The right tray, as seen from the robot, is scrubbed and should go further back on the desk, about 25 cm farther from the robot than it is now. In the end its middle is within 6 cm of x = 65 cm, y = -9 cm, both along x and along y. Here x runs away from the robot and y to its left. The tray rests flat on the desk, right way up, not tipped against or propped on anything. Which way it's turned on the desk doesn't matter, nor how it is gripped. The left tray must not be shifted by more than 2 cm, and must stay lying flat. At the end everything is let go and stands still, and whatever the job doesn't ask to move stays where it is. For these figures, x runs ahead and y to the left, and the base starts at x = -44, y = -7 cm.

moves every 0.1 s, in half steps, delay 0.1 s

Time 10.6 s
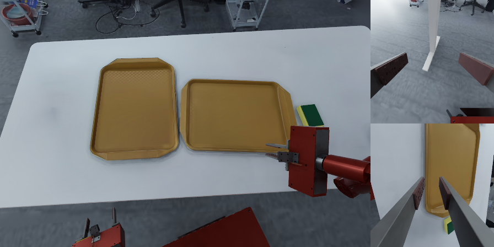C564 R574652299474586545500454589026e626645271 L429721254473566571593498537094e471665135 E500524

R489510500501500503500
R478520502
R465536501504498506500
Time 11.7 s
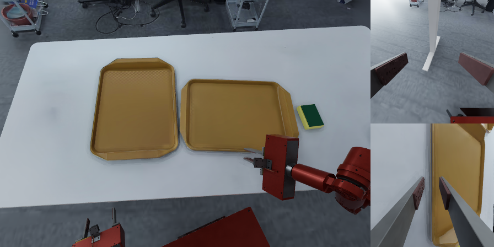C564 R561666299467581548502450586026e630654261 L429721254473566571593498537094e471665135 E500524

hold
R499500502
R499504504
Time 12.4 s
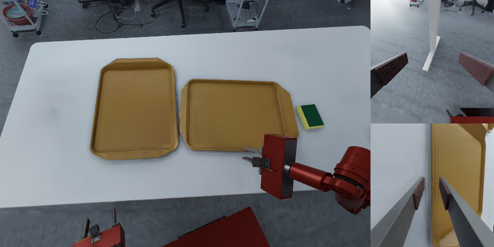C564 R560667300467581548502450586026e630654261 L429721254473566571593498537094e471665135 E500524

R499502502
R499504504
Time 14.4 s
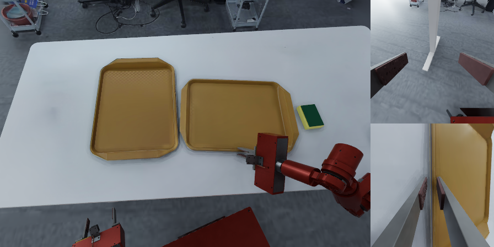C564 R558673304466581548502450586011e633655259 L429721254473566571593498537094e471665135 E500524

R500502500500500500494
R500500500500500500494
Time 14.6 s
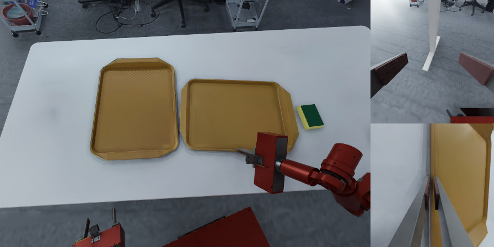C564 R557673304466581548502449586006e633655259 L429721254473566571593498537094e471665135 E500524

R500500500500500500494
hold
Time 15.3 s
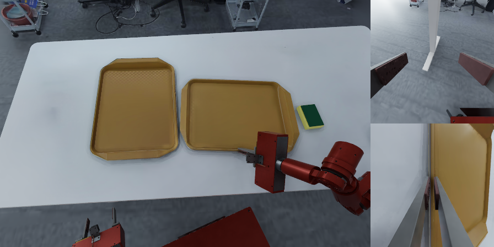C564 R558672306467582547502450587006e633654261 L429721254473566571593498537094e471665135 E500524

R505496564
R506496584
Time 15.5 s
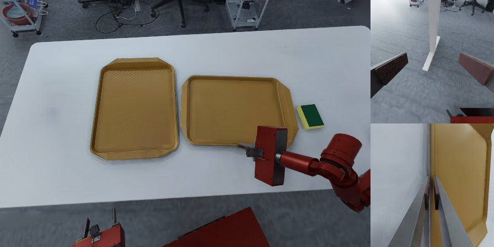C564 R559672313467582547502450587006e633653264 L429721254473566571593498537094e471665135 E500524

R507494597
R505494607500498500494
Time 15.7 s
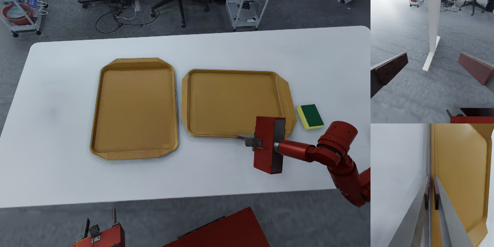C564 R559672323467582547502450587006e634650268 L429721254473566571593498537094e471665135 E500524

R502492610
R498492609
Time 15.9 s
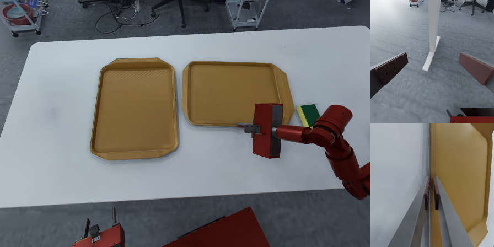C564 R560672331467582547501451587006e634648271 L429721254473566571593498537094e471665135 E500524

R496494608
R495492599501498503494
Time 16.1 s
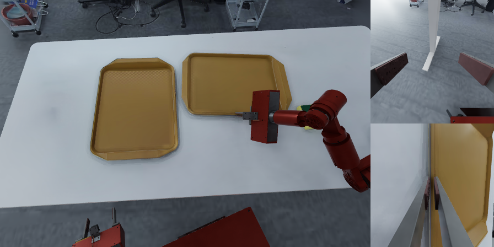C564 R559672346467582547501451587006e633642277 L429721254473566571593498537094e471665135 E500524

R495492590
R493494572
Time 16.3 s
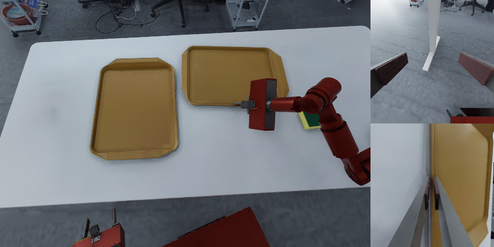C564 R559672355466582547500451587006e632638281 L429721254473566571593498537094e471665135 E500524

R494494560
R495500541e478482506
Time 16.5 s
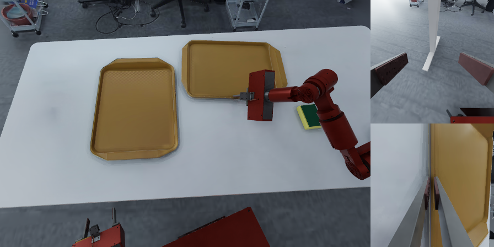C564 R559672360466582547501451587006e631635282 L429721254473566571593498537094e471665135 E500524

R495502528e479492498
R495504513
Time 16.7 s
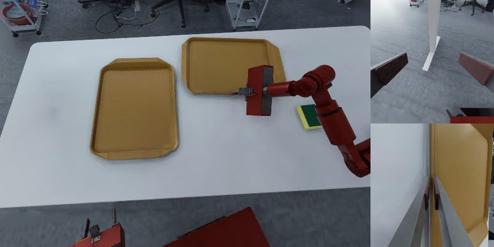C564 R558672364466582547501450587006e629634283 L429721254473566571593498537094e471665135 E500524

R499500504
hold
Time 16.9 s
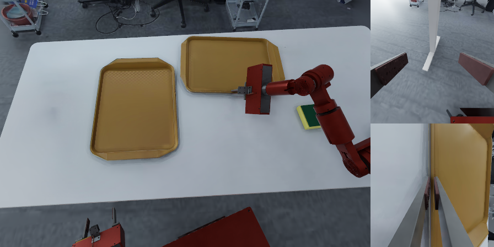C564 R558672365466581547501450587006e628633283 L429721254473566571593498537094e471665135 E500524

hold
R500498500501498498514
R500498500500498500513
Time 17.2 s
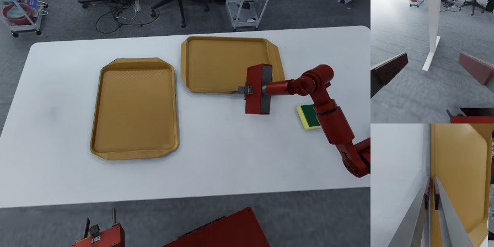C564 R558672365466581547501450587009e628633283 L429721254473566571593498537094e471665135 E500524

R499498502502500501506
hold
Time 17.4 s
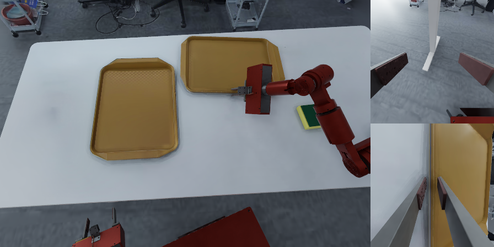C564 R558672365466581547500450587019e628633283 L429721254473566571593498537094e471665135 E500524

hold
hold
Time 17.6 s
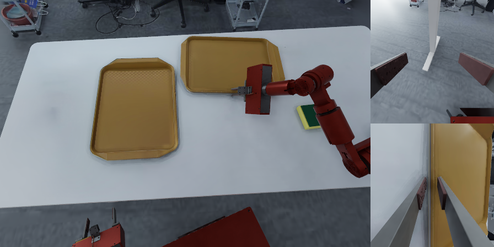C564 R558672365466581547500450587019e628633283 L429721254473566571593498537094e471665135 E500524

R501496498500500500510
R503492497500500500510
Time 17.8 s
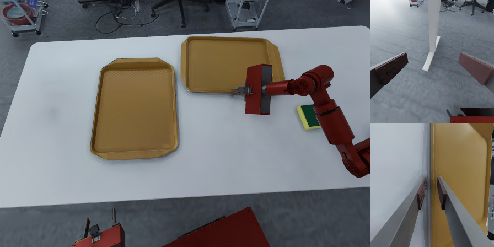C564 R558672365465581547500450586025e628633283 L429721254473566571593498537094e471665135 E500524

R509480488500500500514
R513468484500500500510
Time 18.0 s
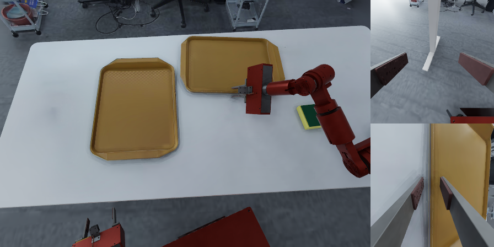C564 R558671365466581547500450586032e628633283 L429721254473566571593498537094e471665135 E500524

R514446475500500500521
R516428470500500500518e492494499
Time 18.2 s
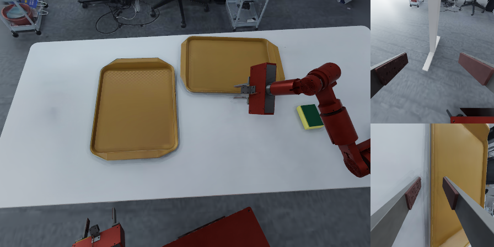C564 R560667362466581547500450587045e629633283 L428721254473566571593498537094e471665135 E500524

R513424473500500500524e485490500
R508428475500500500518
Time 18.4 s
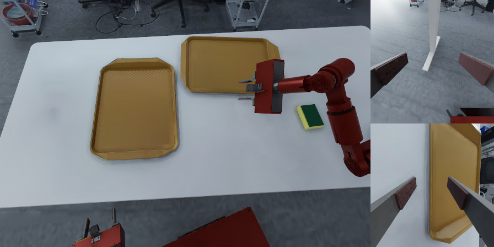C564 R562659359466582547500450587063e628633284 L429721254473566571593498537094e471665135 E500524

R502444484502500501524
R502462490502500501519
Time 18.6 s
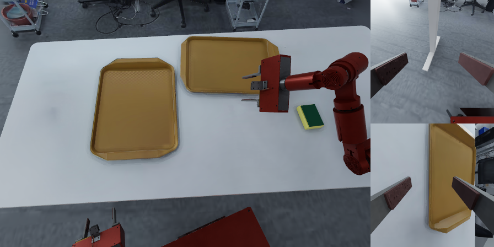C564 R562652357466581547500450587081e627631285 L429721254473566571593498537094e471665135 E500524

R501480496500500500506
R501496498
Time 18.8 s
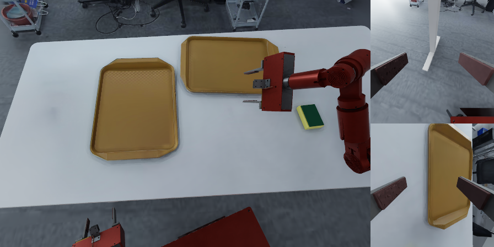C564 R563649356466581547500450586093e627630285 L429721254473566571593498537094e471665135 E500524

Re491502494
hold
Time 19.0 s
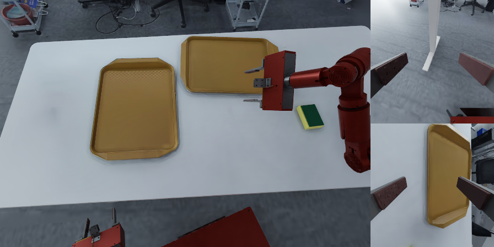C564 R563648356466581547500450586093e626630285 L429721254473566571593498537094e471665135 E500524

hold
hold
